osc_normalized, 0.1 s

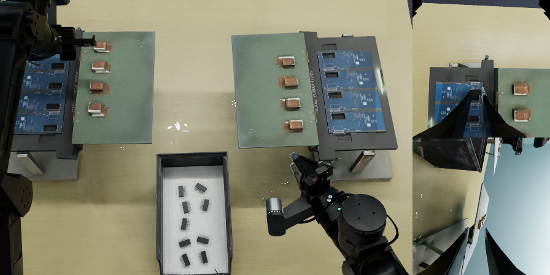R 312 -182 148, 87 41 -27, 24 14 96, 27. L 558 259 145, 43 1 -90, 0 -100 -1, 19. Camera 2 -23 958, 41 0 -91, -2 -100 -1

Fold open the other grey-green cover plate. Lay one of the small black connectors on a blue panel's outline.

[-0.017, -0.006, 0.009, -0.020, 0.033, 0.004, 0.18, -0.004, 0.000, -0.008, -0.001, 0.010, 0.002, 0.85]
